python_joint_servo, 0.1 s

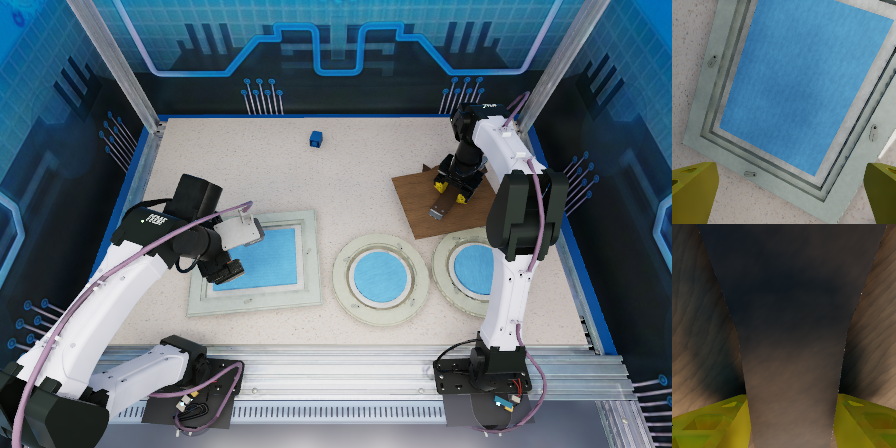R joints 0 128 114 -78 0 41, 424 -290 75, -5 1 -100, -63 -78 3, 40. L joints -16 62 59 -65 1 45, 219 229 168, 34 -13 -93, -86 -45 -25, 75. Camera -108 4 844, 50 0 -87, 0 -100 0
right.servo_j([0.000, 2.239, 1.990, -1.368, -0.007, 0.718])
right.gripper.move(0.040)
left.servo_j([-0.272, 1.085, 1.021, -1.132, 0.011, 0.784])
left.gripper.move(0.075)

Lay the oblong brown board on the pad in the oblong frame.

right.servo_j([0.077, 2.082, 1.881, -1.381, 0.003, 0.526])
right.gripper.move(0.000)
left.gripper.move(0.074)
